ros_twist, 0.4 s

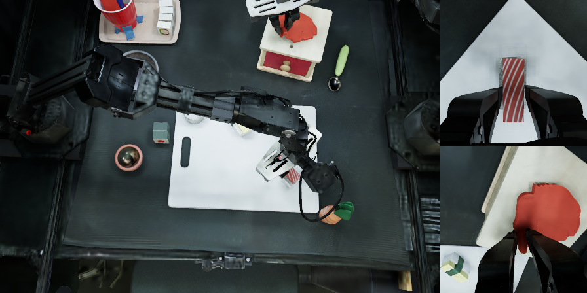R 215 -99 130, 4 -15 -99, 26 -95 16, 9. L -104 -116 51, -17 -15 -97, -67 75 0, 24. Camera -289 27 845, 28 2 -96, 4 -100 -1

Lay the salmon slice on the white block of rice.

right_twist: {linear: {x: 0.000, y: 0.001, z: 0.001}, angular: {x: 0.01, y: 0.00, z: 0.01}}
right_gripper: {position: 0.000}
left_twist: {linear: {x: 0.001, y: -0.002, z: -0.014}, angular: {x: 0.00, y: 0.00, z: 0.00}}
left_gripper: {position: 0.000}
